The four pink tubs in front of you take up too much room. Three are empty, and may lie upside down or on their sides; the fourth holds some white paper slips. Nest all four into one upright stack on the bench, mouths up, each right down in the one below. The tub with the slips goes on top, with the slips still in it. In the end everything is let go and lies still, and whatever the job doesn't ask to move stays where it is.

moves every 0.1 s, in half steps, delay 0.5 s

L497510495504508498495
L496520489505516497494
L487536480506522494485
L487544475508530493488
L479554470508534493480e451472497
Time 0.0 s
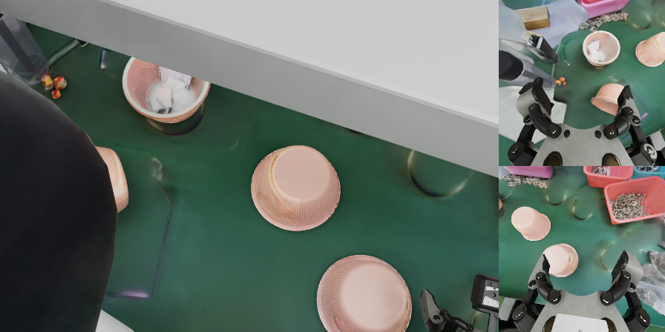C571 R573688270518559579597501477121e507672168 L421681346556560557572498431121e371667237

L479556470511536492486e430462509
L479562466510538493479
L483564464508538493486
L482564459509540495479
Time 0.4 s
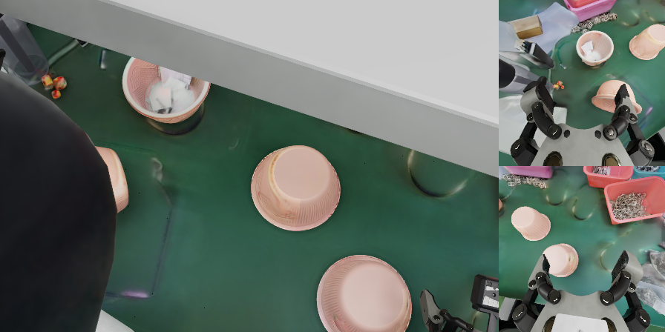C571 R573688270518559579597501477121e507672168 L420686342568554549558500419106e366664236

L483566457510542493486e434446575
L483562461508540493481e447450586
L484560463509540495488e459456593
L487546473507530496487
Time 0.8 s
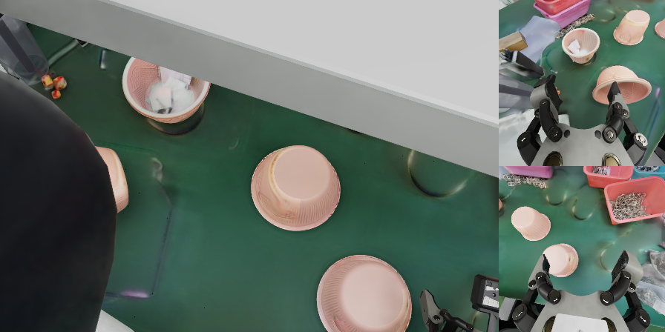C571 R573688270518559579597501477121e507672168 L417694338582545537538505408084e355657239

L491534480504522498493
L497518490502512499500e492484536
L499506498e493486520
L498504496
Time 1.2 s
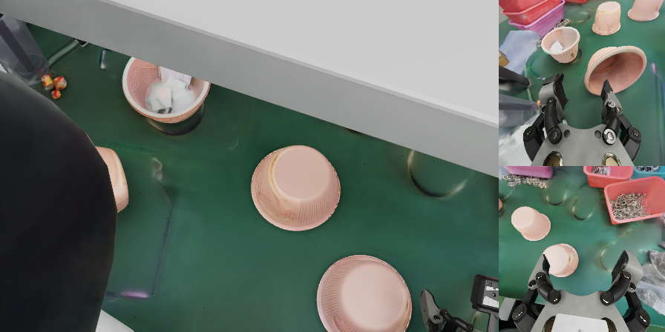C571 R573688270518559579597501477121e507672168 L414706330592536513509513401058e342647254

hold
hold
hold
hold
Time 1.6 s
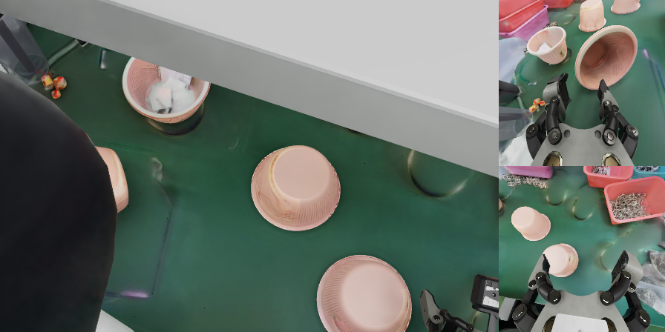C571 R573688270518559579597501477121e507672168 L413710328594535505499515401051e340644263

L520506507
L540512515
L550514516
L551514518499502498500e515512535
L540512515500502500485e508502536
L528510510499502503485
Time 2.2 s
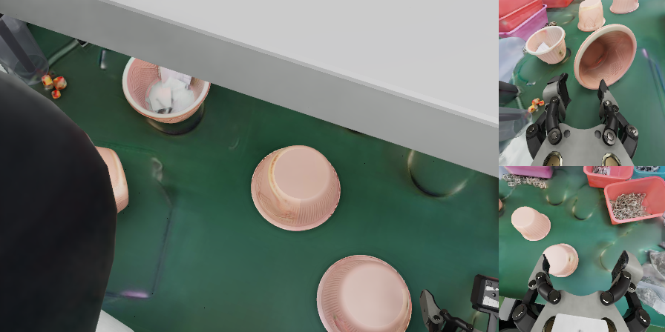C571 R573688270518559579597501477121e507672168 L414711328593535504499515401051e340644265

L516506505498500501460
L507502501499500498463
L500502500500500500476e495490512
L500500500500500500490e495488512
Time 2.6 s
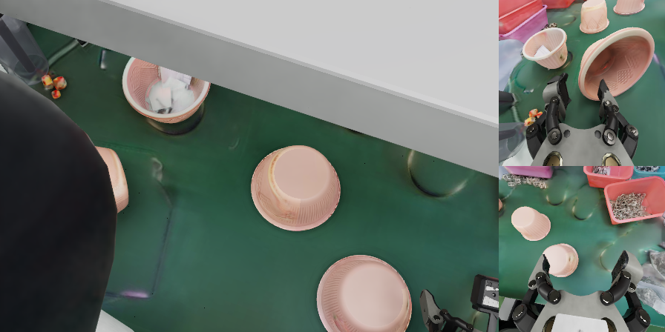C571 R573688270518559579597501477121e507672168 L422713331594535504499515401048e343647268

L499500498500502500490
L502500499500500500490
hold
hold
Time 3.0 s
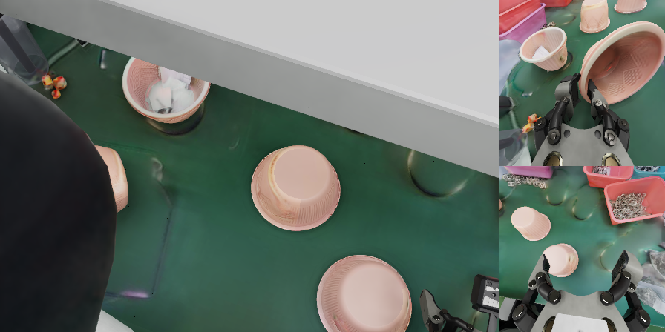C571 R573688270518559579597501477121e507672168 L425714332594535504498515401011e344648270

hold
hold
hold
hold
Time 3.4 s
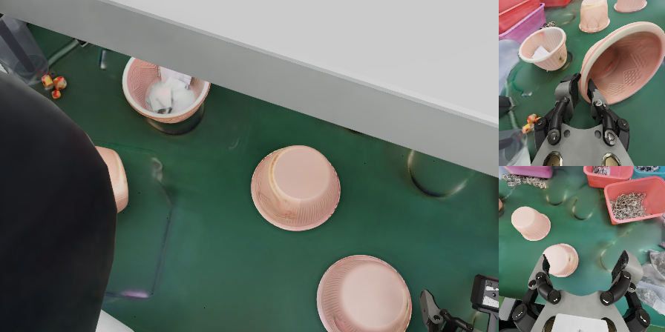C571 R573688270518559579597501477121e507672168 L425714332594535503498515401011e343647272

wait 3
L512480498499504507490
L524458498498506517490
L546440500500512530490
L560442497500516538490e485452547
L573460497500520541490e503464573
L573488492498522547490
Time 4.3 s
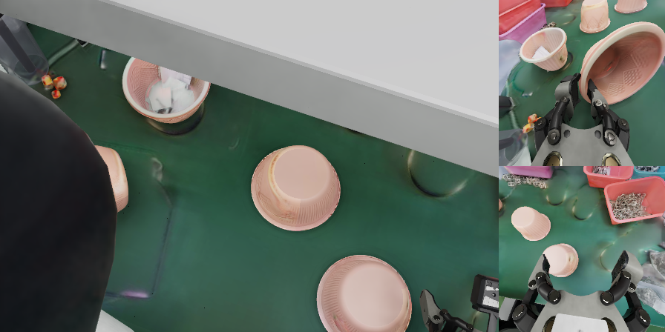C571 R573688270518559579597501477121e507672168 L425714332593537503497514401011e343646272

L579496494500522546490
L583492498500522546490e574518599
L586492499500524546490e595514608
L584492500501524547490
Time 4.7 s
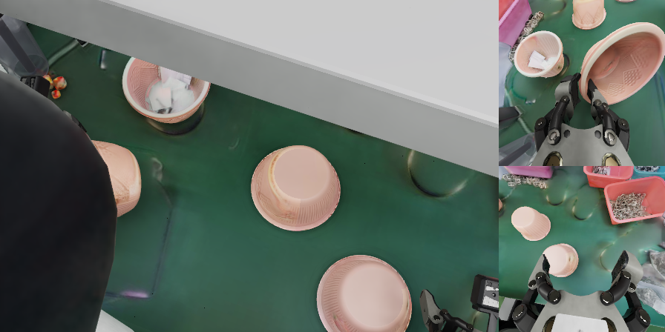C571 R573688270518559579597501477121e507672168 L436705331578562493485509402011e342641279

L585494501500522546490
L584494500499522544490
L581494502499520544490e650474580
L576496502501518543490e652434579
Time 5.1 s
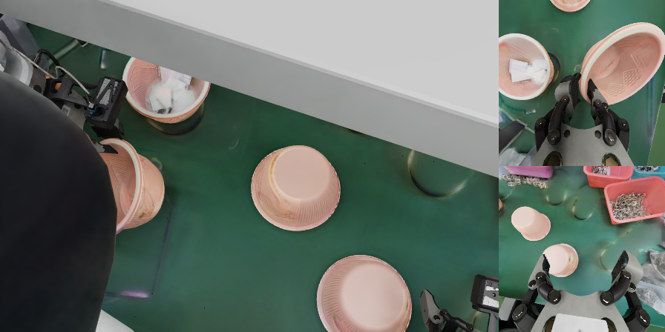C571 R573688270518559579597501477121e507672168 L450706329550584481469497405011e356643296

L558496507503516535490
L541496512503512530490
L521498509502506517490e562456518
L508496511505502504490
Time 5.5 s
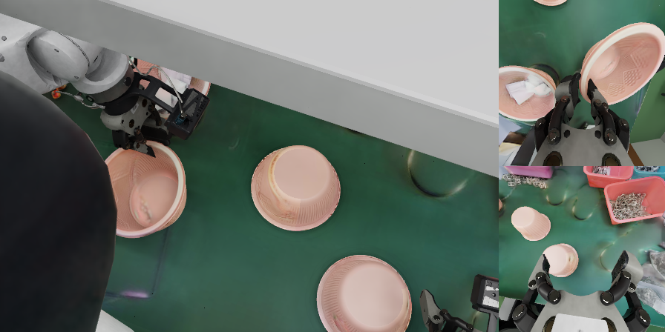C571 R573688270518559579597501477121e507672168 L465707327516595473459482410011e382643313

L499498507
L500498504
L502498504
L502498504
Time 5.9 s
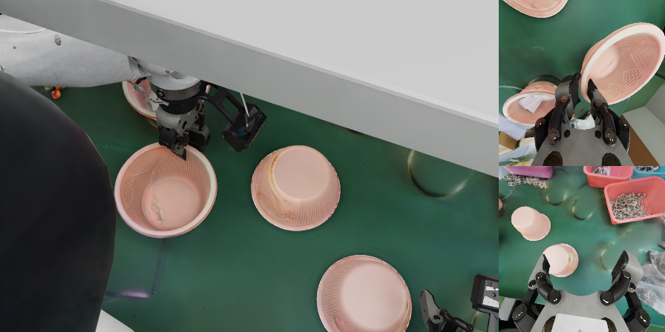C571 R573688270518559579597501477121e507672168 L475706327494596473456473414011e403633322

hold
hold
hold
hold
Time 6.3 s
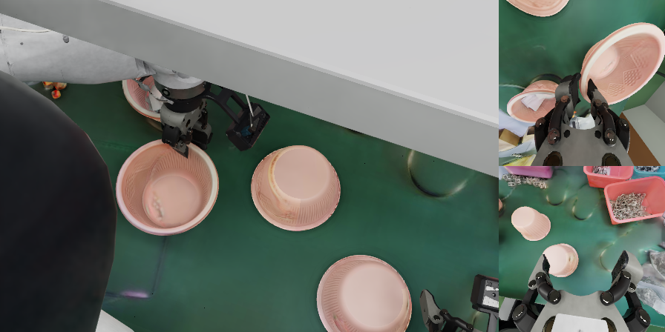C571 R573688270518559579597501477121e507672168 L474706328494596474457474414011e404632323

L500518500
L502538499497500499490
L499548494
L497546495e514494501
L500536496e515484506
L495528503
L498516501501500502532
L499508498500500500532
L499504498500500500525e506482506
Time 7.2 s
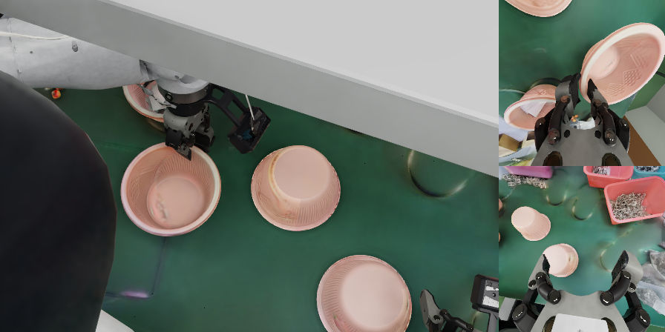C571 R573688270518559579597501477121e507672168 L475714327496596472457473414011e406633322

L498502496498500501507e507480508
L496500502
hold
hold
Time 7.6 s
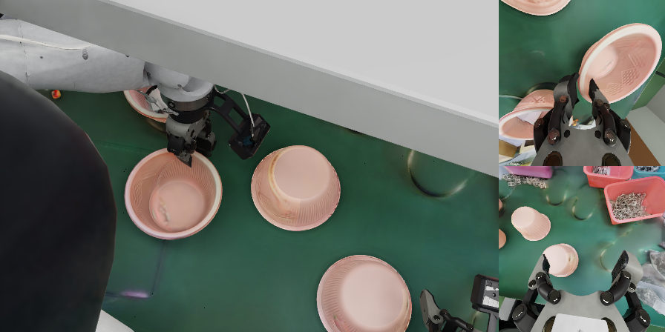C571 R573688270518559579597501477121e507672168 L475718328495596473457474414036e408632322

hold
hold
hold
hold
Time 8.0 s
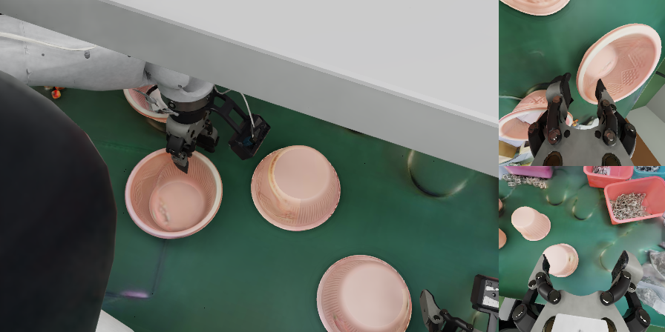C571 R573688270518559579597501477121e507672168 L475718328495596473457473414042e408630323

hold
hold
L500478500
L500456500
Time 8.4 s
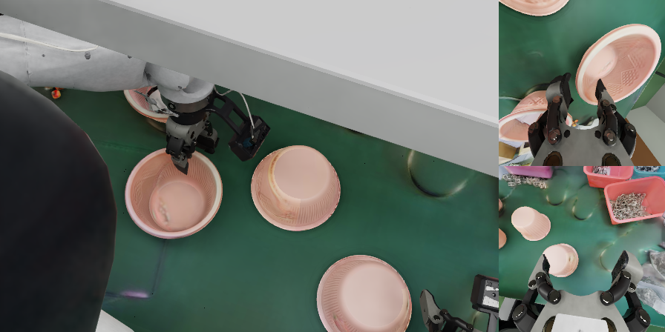C571 R573688270518559579597501477121e507672168 L475718328495596473457473414042e409630323

L522438499503496494510
L545432496505492488510e494452515
L580458488508488477527e508472507
L599490489511482474522
L607504476509482470534
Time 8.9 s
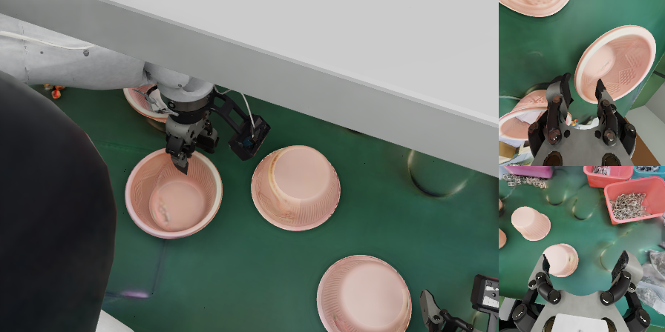C571 R573688270518559579597501477121e507672168 L475715327494596472457472414042e408628323

L611504474509482470523
L604502473507482471531
L600502475505482472520e527540478
L578504480505486479522e523538480
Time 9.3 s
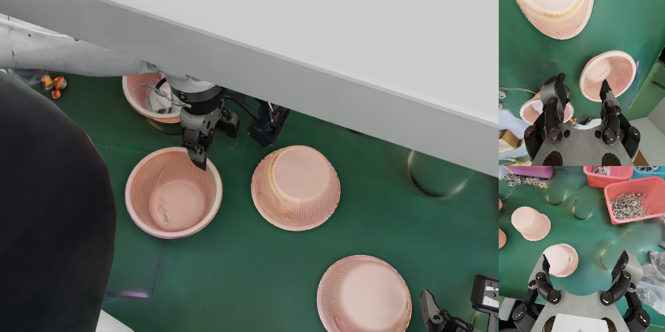C571 R573688270518559579597501477121e507672168 L490706326511597478463483409070e409624325

L560504481503490485512
L529502491501494493507
L509500495
hold
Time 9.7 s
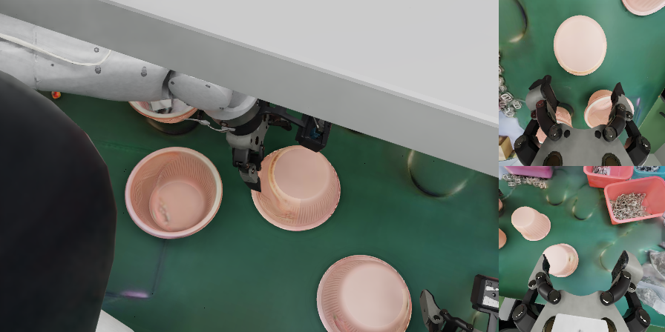C571 R573688270518559579597501477121e507672168 L509707323531594487473495404104e413627323

hold
hold
L504522500
L506546499
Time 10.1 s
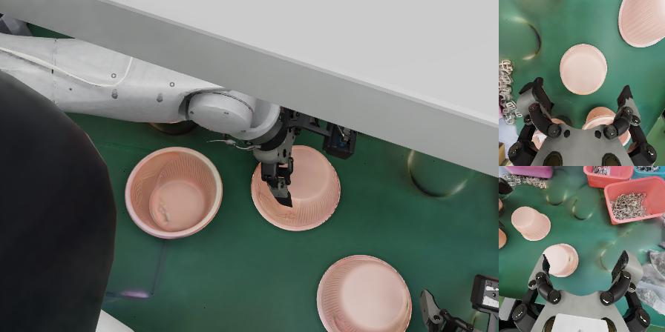C571 R573688270518559579597501477121e507672168 L519707320540591491478499402120e417632320

L504560495
L504562495
L504550495
L503538496
L501520497500502500460
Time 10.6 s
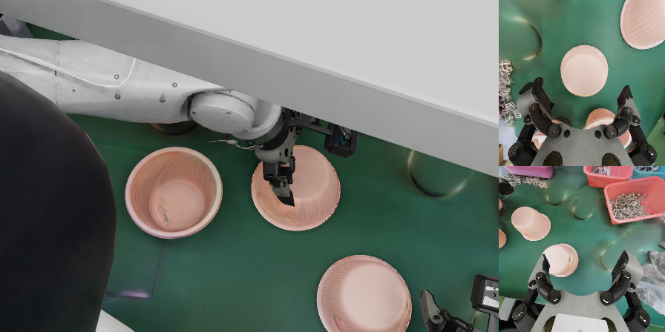C571 R573688270518559579597501477121e507672168 L520711321541591491479499402120e419634319

L499510498500502500460
L496504497500500500460
L496504497500500500460
L497504499501500502460
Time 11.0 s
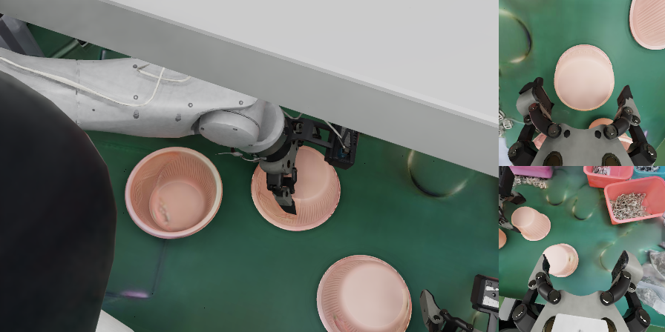C571 R573688270518559579597501477121e507672168 L522720320540591491479499402120e422637316

L497504499
L497504499
L497504499
L497504499
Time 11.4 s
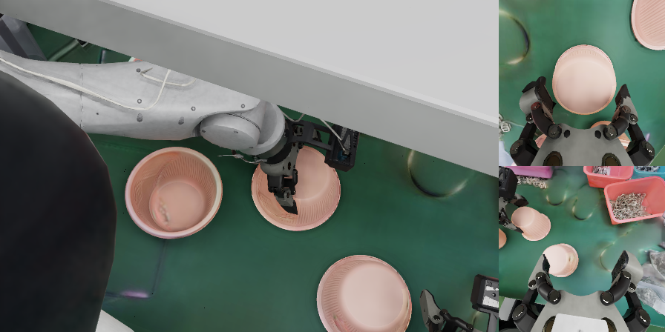C571 R573688270518559579597501477121e507672168 L522721320541591491479499402114e422638316

L497504499
L497504499
L497504499
L497504499
L497504499
L497504499
R487500509500500512500 L491482496499500489490
R473498517500498525500 L485462494497500479490
R460494531502496538488 L477438495495500466490
R452494537500496546488 L476422493495500457490
R446492543500494550485e560500510 L468426492495498453490
R444490544503494551491e564494504 L465434490493498449490
R446498539498494551487 L462442489493500449490e395522475
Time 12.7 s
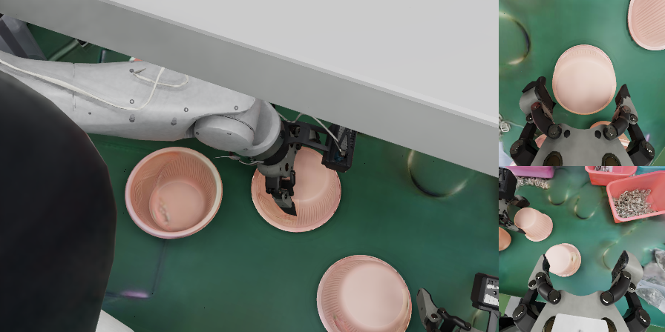C571 R571688271514560579597508477121e508673169 L521719319545589490479500402114e417638317

R444498540499494553490 L463444491494500451490e408522468
R444492544502494554486e536500519 L465442490492498452490
R442494543502494554491e536496512 L465442490492498452490
R443500538498494551487 L465444490493498449490
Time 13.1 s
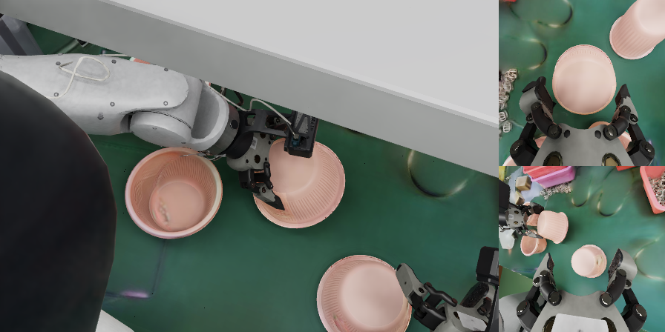C571 R557687279486559580587546481103e517674174 L515703317574566487480503402114e394638319

R442498541500496555491 L463444491493498449490
R442494543501496556486e510506527 L464446492492498452490
R440494544501494556491e514502522 L464446497493498454490
R442500541499492553486 L466446496495498453490
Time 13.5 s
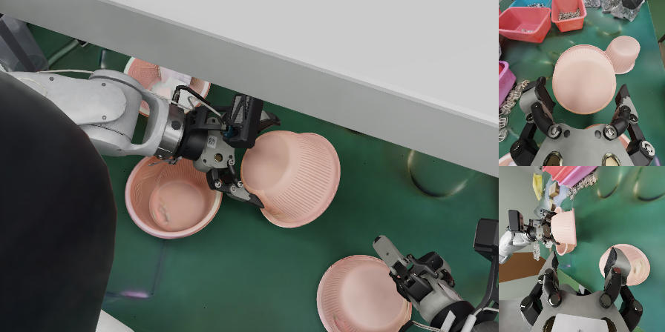C571 R544685288461548579563576484087e523675178 L508691315593535485481506402114e378642314

R443498542499494553491 L464446497494498451490e496534468
R441494541500496555487e483510532 L467448493492498452490e505538468
R441492541500496555491e486508528 L468450495493498454490
R454500532498496542491 L475460496496498463490
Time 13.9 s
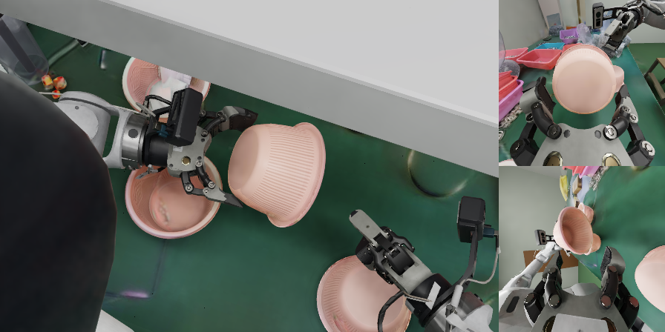C571 R531684296443528577528595486071e524676183 L501679312599497483484507402113e371645308

R462498527499496532495 L484468500496498472490
R481498515501498518500 L492482502499498485490
R492498507501500506500e503500501 L499494503
Re509498495 L499496503
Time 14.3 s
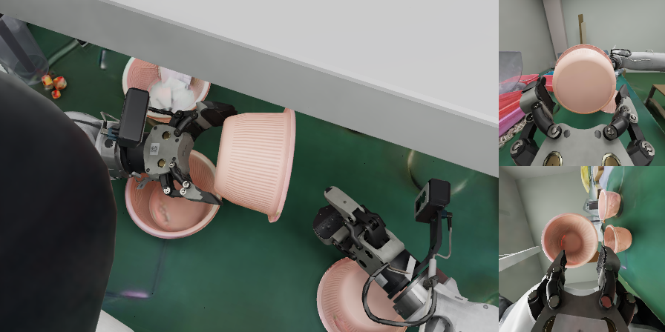C571 R520682304434503575490599487056e522678189 L493668310591462485487508401113e371651303

L499494503
L499496503
L499494503
L501496502
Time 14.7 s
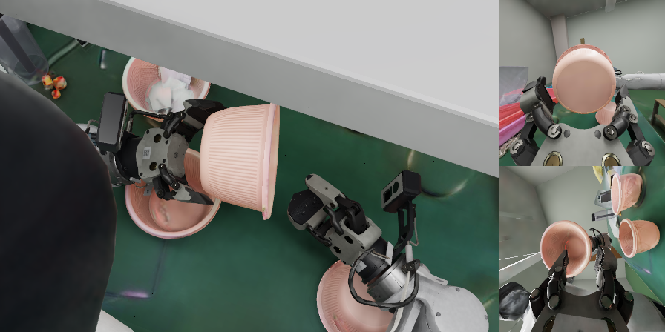C571 R515681307433494574476596486052e519679193 L491664310586452486488507401113e373653302

hold
hold
hold
R479502503
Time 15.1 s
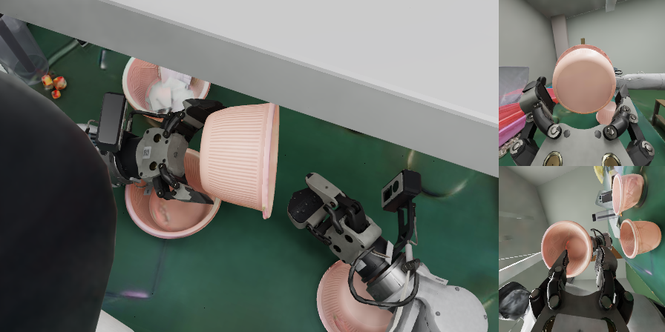C571 R515681307433494574476596486052e520679192 L491664310586451486489508401113e373654302

R457504505499498503500
R444504506
R447504506
R457502505501498502485e491500491
R466502505501500502485e496500493
R482504501500500500460
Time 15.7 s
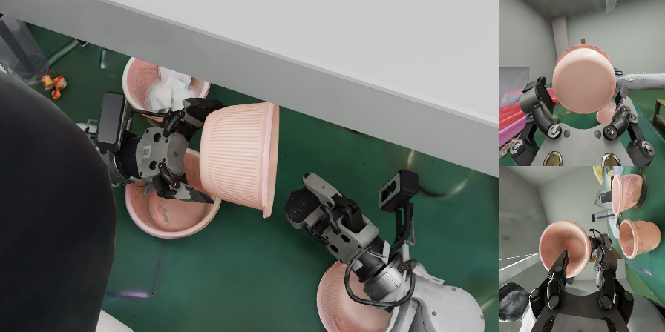C571 R511682308433494574476596486052e519679192 L491664310586451486489508401113e373654302

R490502499500498500462
R498500501500500500475
R498500501500500500488
R498498501500500500488
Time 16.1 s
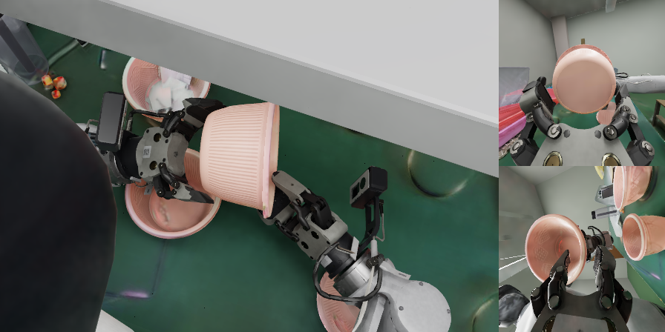C571 R503682309433493574475596486038e516679191 L491664310586451486489508401113e373654302

R498500501500500500488
L498500501500500500514
L497500499500500500509
L470502503500500500508
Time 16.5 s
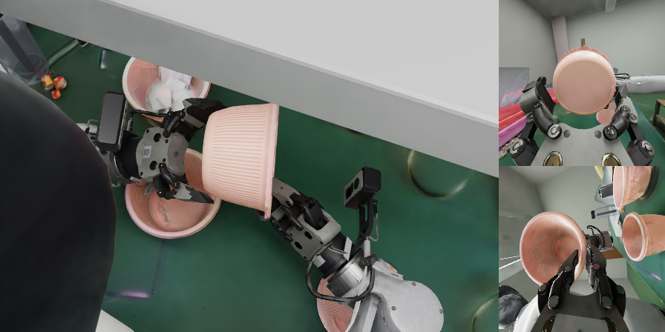C571 R502683309433493574475596486013e515679190 L491664310586451486489508401113e373654302

L442504507
L419512523495492512500
L410512535489486522500
R496502500500498491490 L429510550484476534500
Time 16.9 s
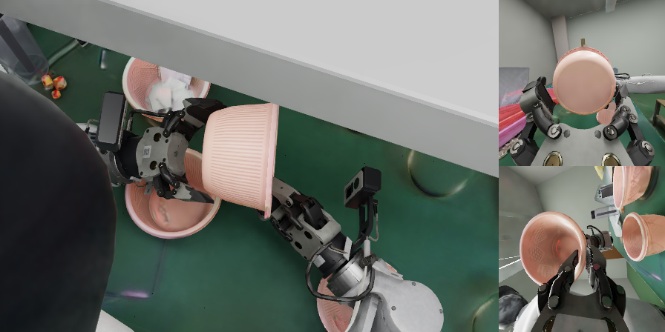C571 R502683309433493574475596486013e515679190 L491664310586451486489508401116e372653302

R490504503499498478490 L455508556482470542500
R487506505500496463490 L460504552482470542500
R482506505502494453490 L454506550482470542500e437420477
R480506504501494447490 L441512546482470542500e443414474
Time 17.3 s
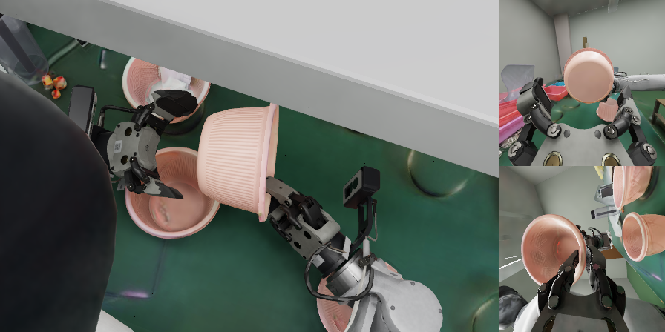C571 R502683309433493574475596486012e516679190 L477665315590457493494504400120e362645300

R478506505500494445490 L430516543481468540500
R478504505501494447490 L417524536480470543500
R476504506501494447490 L408526532480470543500
R476504506500494445490 L399530532480468543500
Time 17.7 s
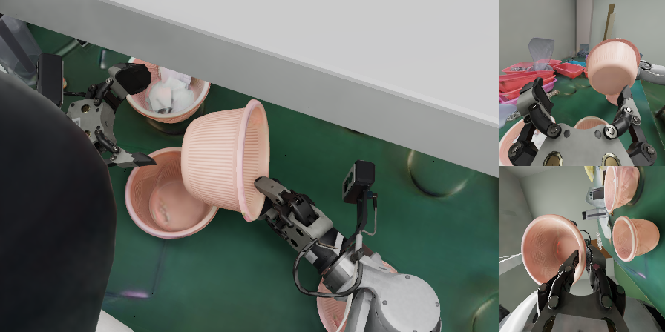C571 R499685310431507572494599485012e518679190 L469666327597483516515493401120e348631298

R476504506503492446490 L394534528480470543500
R476502506503492446490 L387536527482470542500
R478504505501494447490 L385536526484470541500
R476502506503492446490 L405530518486478533500
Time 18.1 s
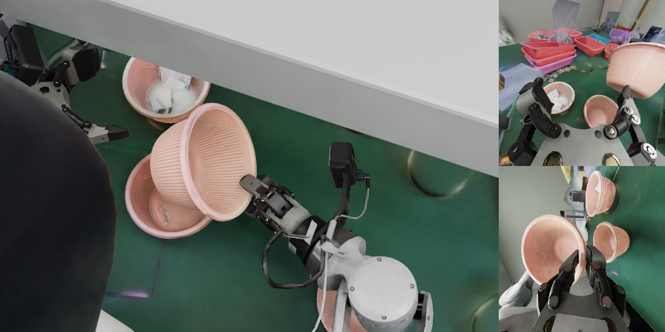C571 R495689311437534570532593484012e525677190 L455670337591516539541488410120e339612293

R476504506501492447490 L427522512488484525500
R474504507501492447490 L463512507493490513500
R475502509502492449490 L490500503
R479500507501494461490e496496555 Le506492506
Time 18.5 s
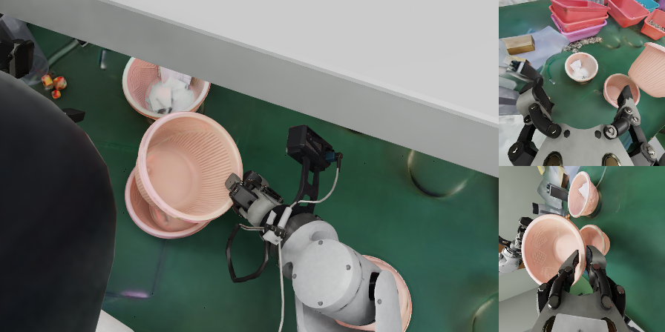C571 R491692312455559567569570485012e533675196 L430678345566551555567493426120e336592288

R483498507502494470490e484502541 Le506492506
R487498505500498487490 L500504496
R493498504 L500504496
hold
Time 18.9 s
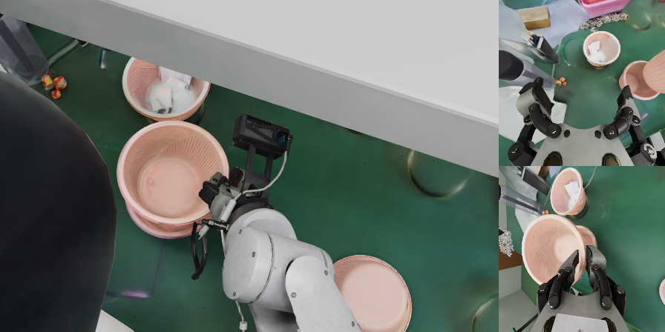C571 R489694313475571565589543488012e538673205 L421681347556560557573497431120e337586286

hold
hold
hold
hold
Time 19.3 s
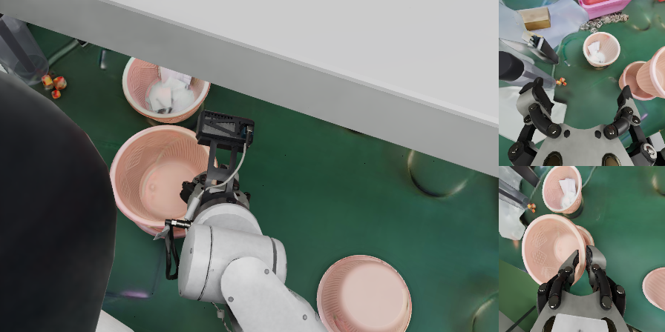C571 R486694314486575565596527490012e537673213 L421681347556560557573497431120e337585286

R501518506497500504490
R500538509494500506490
R503560505494500506490
R501570502496500505490e461520466
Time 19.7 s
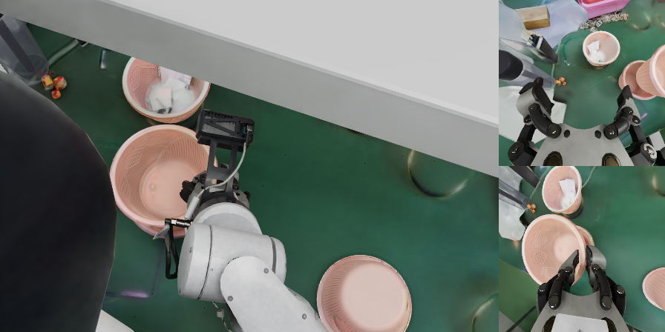C571 R486694314486575565596527490012e537673213 L421681346556560557573497431120e337585287

R503568496e461520466
R497558495
R498542496
R500534496
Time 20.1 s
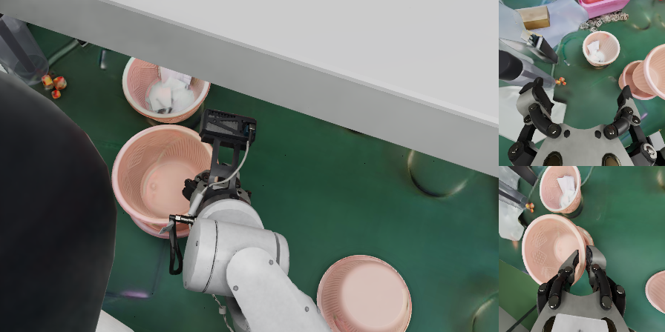C571 R486700316483575564595529491012e535674211 L421681346556560557573497431120e337585287

R501518497498500501531
R501508497498500501531
R499502498500500500525
R499502498500500500507
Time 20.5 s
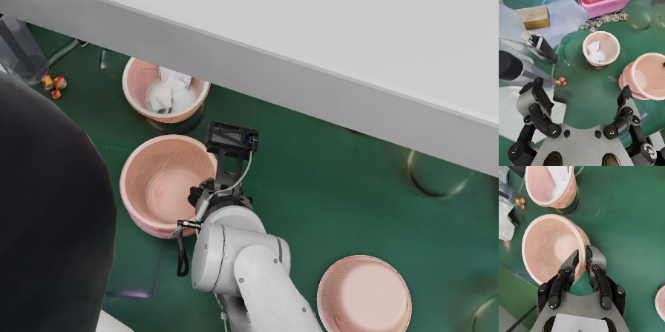C571 R486711316483576563595530490012e530676207 L421681346556560557573497431120e337585287

hold
hold
hold
hold
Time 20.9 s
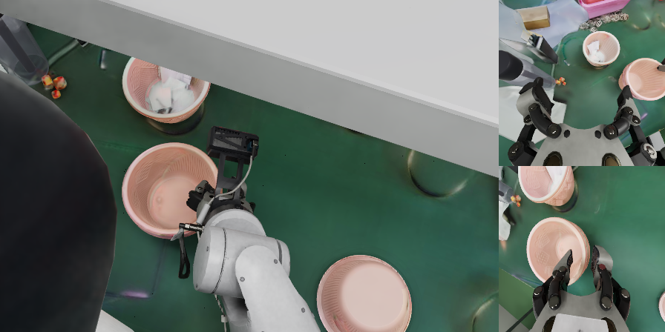C571 R486713316483576563595530490041e530677206 L421681346556560557573497431120e337585287

hold
R500476500
R500450500
R526436486498500496508
R551440468496502493508
R585470451493504488519e545484462
R598498437492504486515e546480438
R606516426489504488522
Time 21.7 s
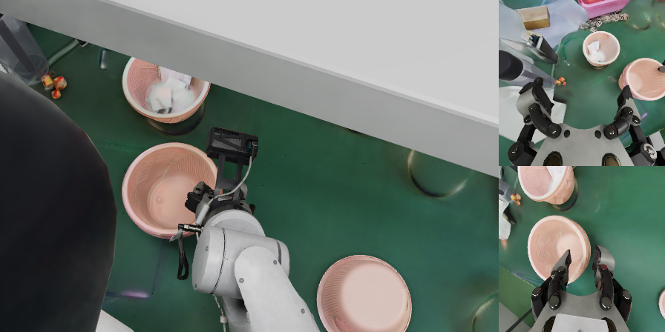C571 R486711315483577562595530489042e531676206 L421681346556560557573497431120e337585287

R604518423488504486515
R607516426489506483521
R604518423488504486514
R606516424488504486522
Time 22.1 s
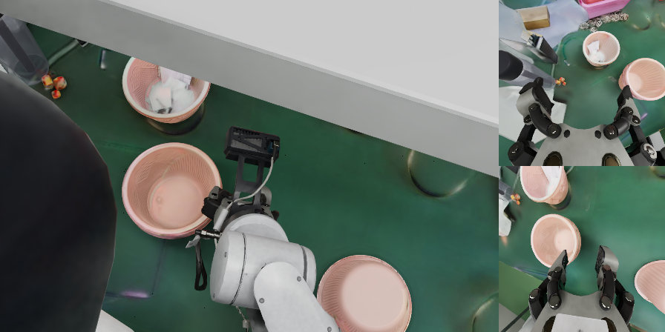C571 R497702307487580559596525487058e538673203 L421681346556560557573497431120e337585287

R608516423487504484515
R603514426488504486521
R599514428488504486514
R581512440489502488515
